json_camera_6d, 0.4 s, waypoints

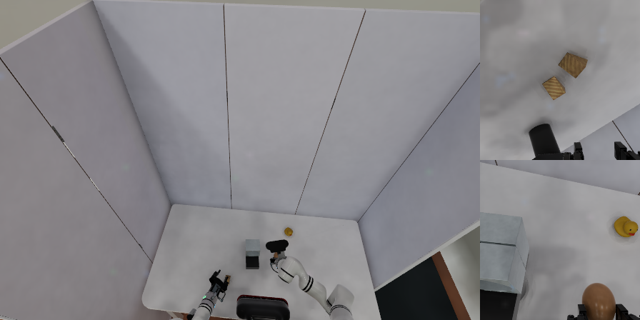R 194 501 1225, 4 25 97, 99 -14 -1, 37. L -85 553 1152, 26 -20 95, -76 -65 7, 41. Camera 1353, 1 -67 -74
{"right": {"position": [0.194, 0.501, 1.225], "rotation": [-0.131, -0.957, 0.258, 0.990, -0.138, -0.009], "gripper": 0.037}, "left": {"position": [-0.085, 0.553, 1.152], "rotation": [-0.599, 0.735, 0.317, -0.757, -0.649, 0.073], "gripper": 0.041}}

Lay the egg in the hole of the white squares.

{"right": {"position": [0.090, 0.505, 1.164], "rotation": [-0.017, -0.999, 0.042, 1.000, -0.018, -0.012], "gripper": 0.000}, "left": {"position": [-0.094, 0.551, 1.150], "rotation": [-0.599, 0.736, 0.317, -0.757, -0.649, 0.077], "gripper": 0.042}}
